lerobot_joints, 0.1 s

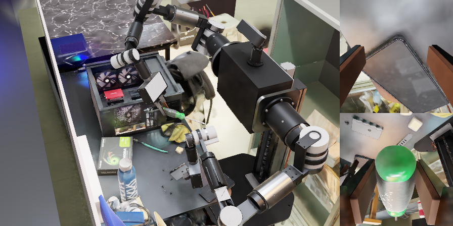R joints 24 85 -18 -72 147 75 103, 384 -71 262, -34 37 -87, -73 -68 0, 29. L joints 9 76 -11 -110 -94 103 -80, 345 229 60, -16 4 -99, -28 -96 0, 51. Camera 821 1153 1392, -26 -70 -66, -94 35 0
{"right_j1.pos": 23.6, "right_j2.pos": 85.3, "right_j3.pos": -17.8, "right_j4.pos": -71.6, "right_j5.pos": 146.9, "right_j6.pos": 75.3, "right_j7.pos": 103.0, "right_grip.pos": 39, "left_j1.pos": 9.4, "left_j2.pos": 76.4, "left_j3.pos": -11.5, "left_j4.pos": -109.6, "left_j5.pos": -94.2, "left_j6.pos": 103.4, "left_j7.pos": -80.0, "left_grip.pos": 69}

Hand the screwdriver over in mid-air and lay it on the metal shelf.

{"right_j1.pos": 23.6, "right_j2.pos": 85.3, "right_j3.pos": -17.8, "right_j4.pos": -71.6, "right_j5.pos": 146.9, "right_j6.pos": 75.3, "right_j7.pos": 103.0, "right_grip.pos": 0, "left_j1.pos": 9.7, "left_j2.pos": 76.2, "left_j3.pos": -11.5, "left_j4.pos": -109.9, "left_j5.pos": -93.9, "left_j6.pos": 103.4, "left_j7.pos": -80.4, "left_grip.pos": 68}
